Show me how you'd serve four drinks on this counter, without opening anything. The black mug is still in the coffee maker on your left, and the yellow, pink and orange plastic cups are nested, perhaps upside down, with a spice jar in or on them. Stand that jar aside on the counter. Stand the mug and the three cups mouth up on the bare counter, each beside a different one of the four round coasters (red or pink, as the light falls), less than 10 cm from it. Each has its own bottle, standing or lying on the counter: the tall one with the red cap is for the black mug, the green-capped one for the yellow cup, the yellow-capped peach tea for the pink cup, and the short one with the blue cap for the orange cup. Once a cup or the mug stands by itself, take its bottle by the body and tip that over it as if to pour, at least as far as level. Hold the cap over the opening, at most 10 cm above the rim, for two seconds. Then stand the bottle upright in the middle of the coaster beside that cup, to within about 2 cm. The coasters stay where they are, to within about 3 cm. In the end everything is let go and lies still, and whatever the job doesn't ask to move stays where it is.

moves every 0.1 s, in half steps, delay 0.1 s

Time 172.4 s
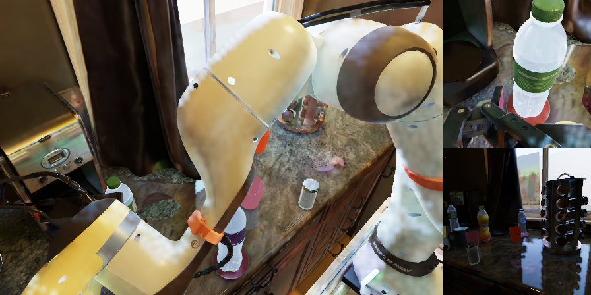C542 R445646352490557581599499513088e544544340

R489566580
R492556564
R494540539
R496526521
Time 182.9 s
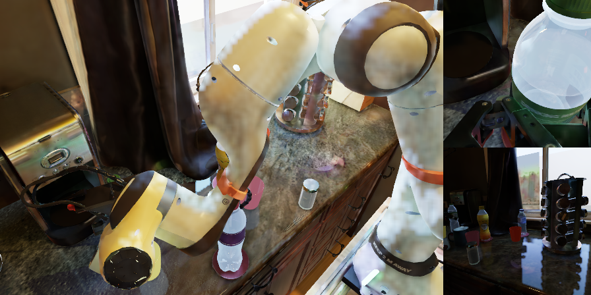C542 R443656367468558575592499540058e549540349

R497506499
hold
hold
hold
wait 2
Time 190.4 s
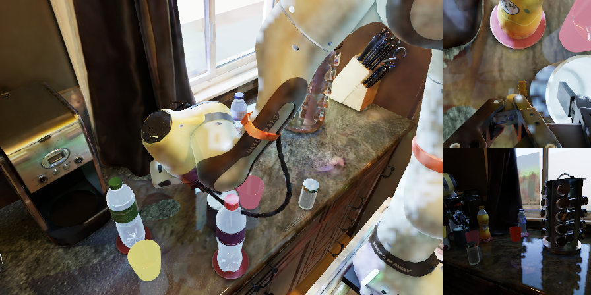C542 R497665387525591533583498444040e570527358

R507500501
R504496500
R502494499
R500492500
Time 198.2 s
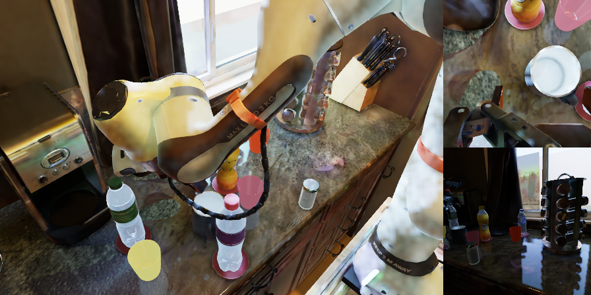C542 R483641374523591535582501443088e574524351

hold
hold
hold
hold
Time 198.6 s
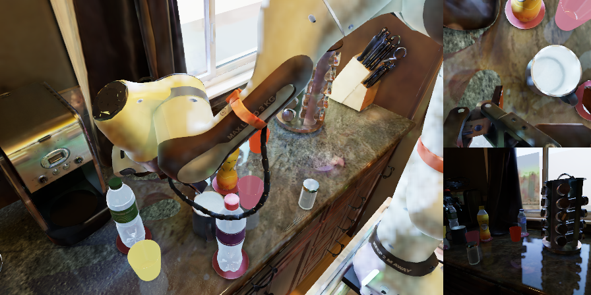C542 R483641374523591535582501443088e574524351

done
